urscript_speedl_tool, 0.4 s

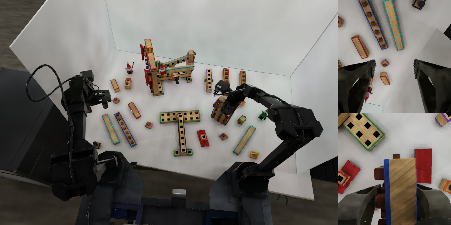R 283 867 522, -21 96 17, 66 1 75, 43. L -300 741 445, -4 99 16, -97 -1 -23, 55. Camera 996, 1 87 50, 100 -1 0

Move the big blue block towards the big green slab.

speedl(in_tool([-0.007, -0.003, 0.026, -0.04, -0.03, -0.02]), a=5) # right
rq_move(255) # right
speedl(in_tool([0.000, 0.000, -0.001, 0.00, 0.00, 0.00]), a=5) # left
rq_move(46) # left
